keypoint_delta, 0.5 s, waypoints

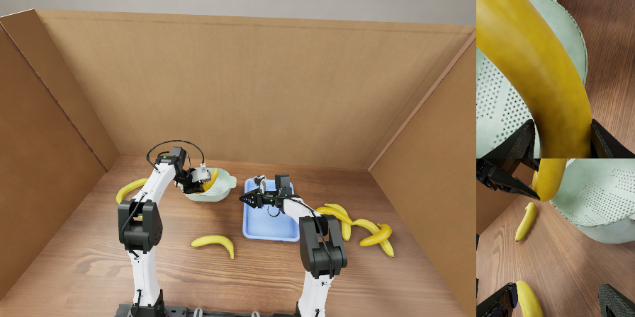R 40 739 468, -93 30 21, 36 63 69, 58. L -154 746 524, 51 84 18, 21 8 -97, 38. Camera 901, 1 72 69, 100 -2 0

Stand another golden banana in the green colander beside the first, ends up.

R603460502549628484557547527 L509503545435520556455520481
